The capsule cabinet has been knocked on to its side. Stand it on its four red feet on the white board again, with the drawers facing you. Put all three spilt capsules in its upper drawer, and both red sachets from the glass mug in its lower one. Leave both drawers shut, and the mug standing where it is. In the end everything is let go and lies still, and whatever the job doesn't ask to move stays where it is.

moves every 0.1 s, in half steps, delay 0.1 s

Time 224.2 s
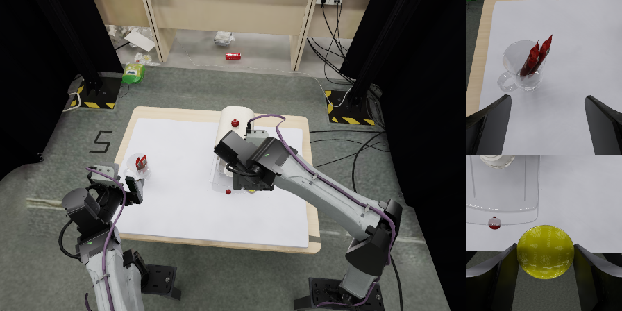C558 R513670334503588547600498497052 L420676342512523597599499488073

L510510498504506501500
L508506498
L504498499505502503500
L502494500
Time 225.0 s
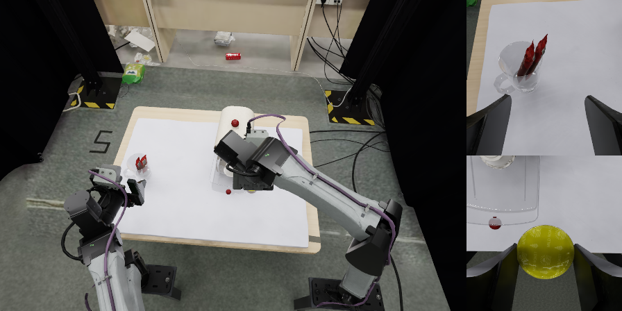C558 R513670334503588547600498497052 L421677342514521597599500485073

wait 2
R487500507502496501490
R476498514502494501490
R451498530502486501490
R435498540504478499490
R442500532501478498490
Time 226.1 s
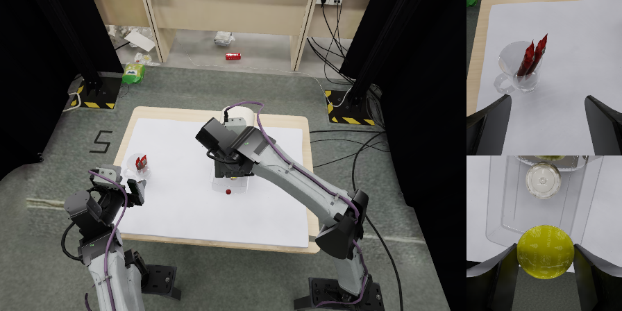C558 R498669346496585552600500508052 L421677342514520597599500485073

R469558507495482497490
R482566502496486499490
R481564505499490504490
R481558506501494506490
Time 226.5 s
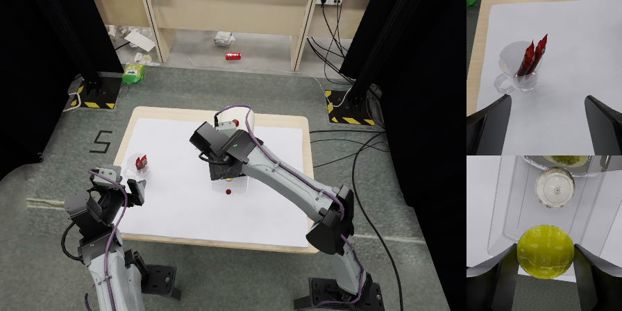C558 R496679347497587549599495515052 L421677342514520597599500485073

R481542506503494512490
R479518509506496515490
R485510506505496513490
R486490503505496513490
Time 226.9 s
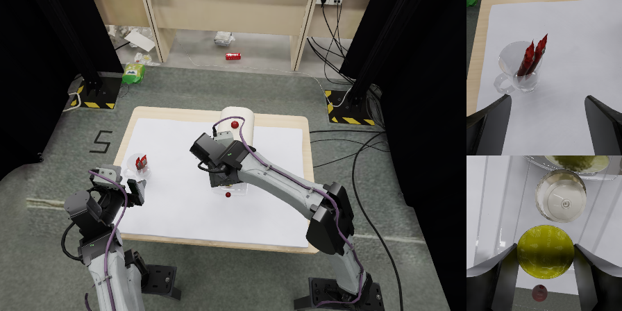C558 R495689347498588548599493516052 L421677342514520597599500485073

R490482502503496512490
R490482500503496512490
R494482499502496510490
R493484497502496510514
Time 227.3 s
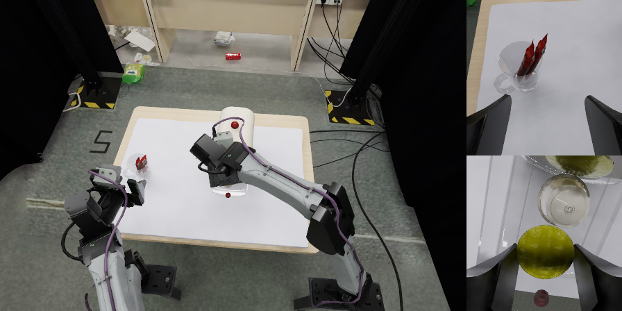C558 R494690348497587549599494516052 L421677342514520597599500485073

R495484497500498510511
R495484497500498508509
R495484497501498506500
R497488497
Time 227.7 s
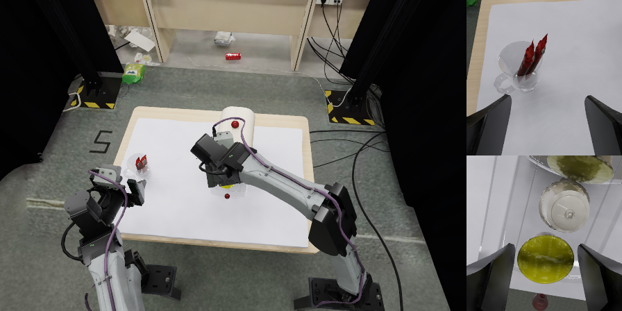C558 R494689348494587550598497517063 L421677342514520597599500485073

R500494498
hold
hold
R501488498
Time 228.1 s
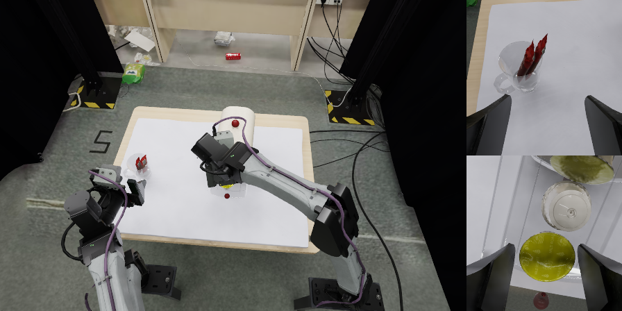C558 R493688347492587549598498518063 L421677342514520597599500485073

R501476494
R502444481
R501412467
R505396441506506501476
R514402419512512497476
R529460419519520494485
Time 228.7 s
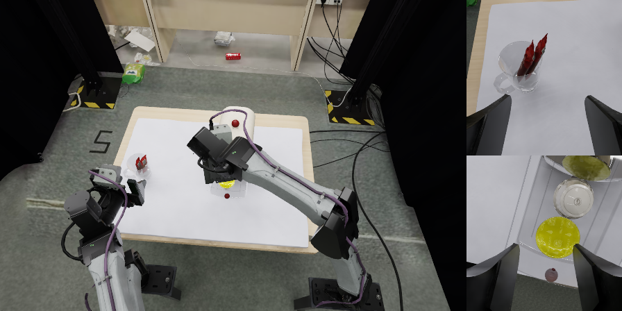C558 R490676343488585552598502519047 L421678342515521597599500485073

R531506439527528494500
R531556466534534494500
R514576491543538500500
R500556508540532505500
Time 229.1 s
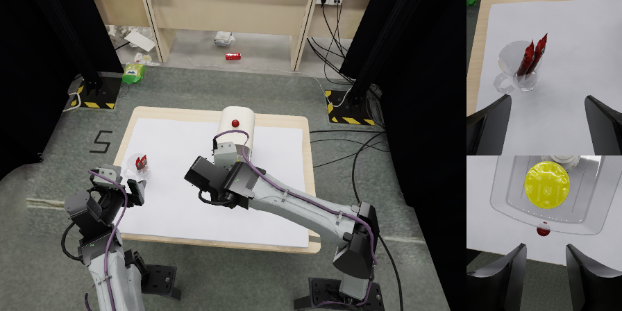C558 R496677330496580560599495513039 L421678342515521597599500485073

R494532545538528512500
R492510580536526514500
R497502601529520512500
R504500614520516506500
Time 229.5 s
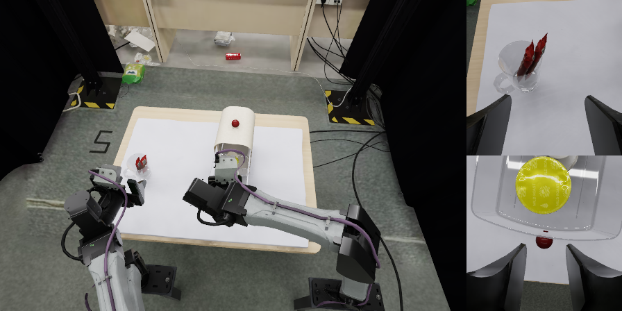C558 R495685332500572570600497503039 L421678342515521597599500485073

R503504594514510499500
R499508593511506495500
R493512594507504494500
R492514582507502494500
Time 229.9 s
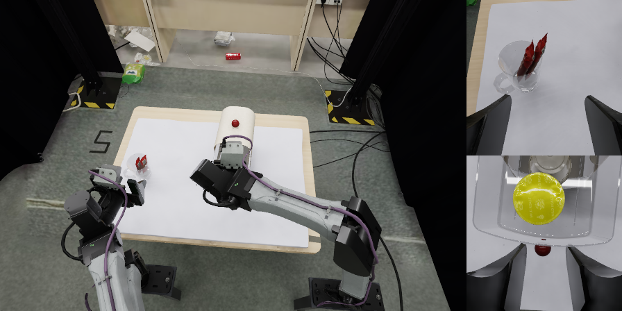C558 R497683345501568573600500498039 L421678342515521597599500485074

R492514588505502497500
R491514592
R487516579
R490518582
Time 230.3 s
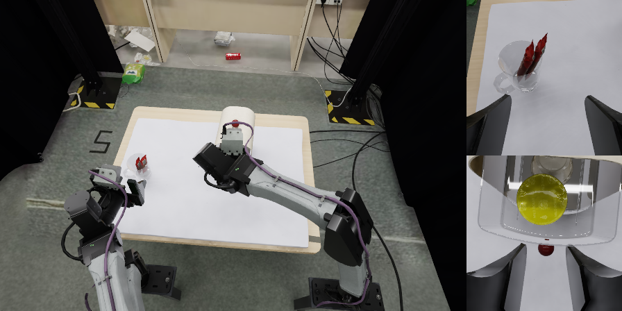C558 R498683356502567574600499498039 L421678342515521597599500485074

R490520582
R488520575
R493522565
R493524543
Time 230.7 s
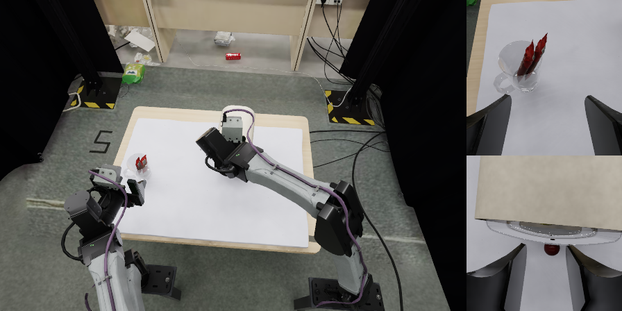C558 R497682366501567574600500498039 L421678342515521597599500485074

R495526532
R496526528
R498526527
R498530517501504496500
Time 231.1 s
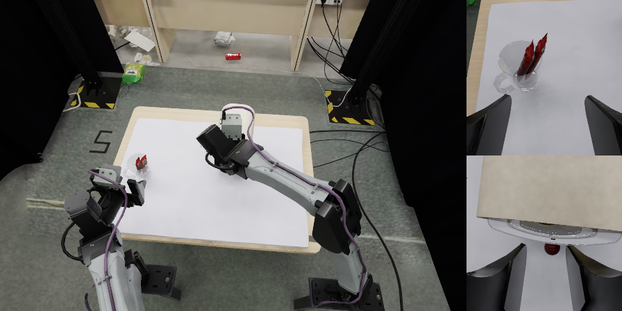C558 R497682367501567574600500499039 L421678342515521597599500485074

R497534505501504496500
R497542478503506497500
R497552453505506497500
R501566444516506496507
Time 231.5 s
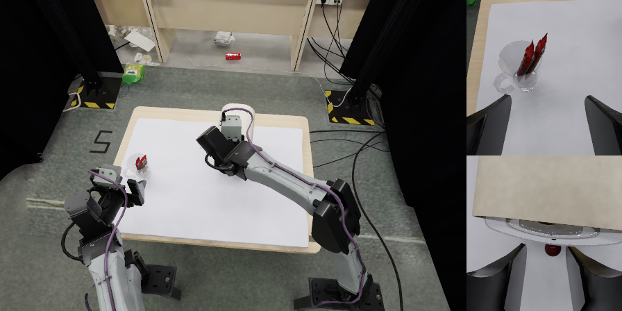C558 R497686366502568574600498499039 L421678342515521597599500485074

R491548445529504501507
R486528466541506509505
R485518489548508513500
R485514507551508515500
